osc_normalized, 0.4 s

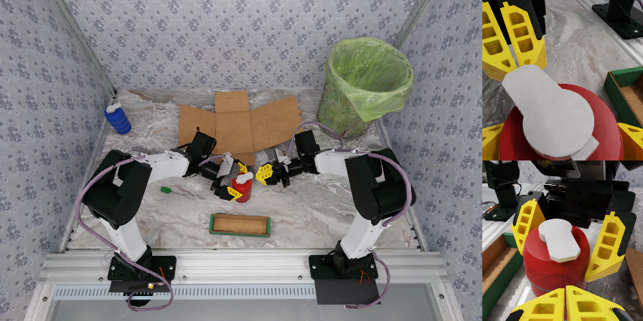R 263 -58 101, -18 96 -22, 98 17 -5, 0. L 243 1 86, -25 -89 -39, -96 27 1, 70. Camera -112 -1 853, 50 0 -87, 0 -100 -1

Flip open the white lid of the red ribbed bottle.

[-0.012, 0.071, 0.007, 0.006, 0.004, -0.010, 1.00, -0.006, -0.002, 0.002, -0.013, -0.005, -0.008, -0.27]
